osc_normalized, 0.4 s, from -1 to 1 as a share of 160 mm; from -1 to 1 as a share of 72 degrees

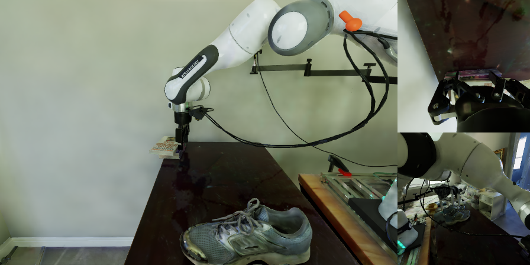R 610 -433 28, 1 1 -100, 13 99 1, 88. Camera 483 389 384, 6 -94 -33, -100 -7 1

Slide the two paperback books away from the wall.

[-0.041, 0.000, 0.252, -0.008, 0.003, -0.006, -1.00]
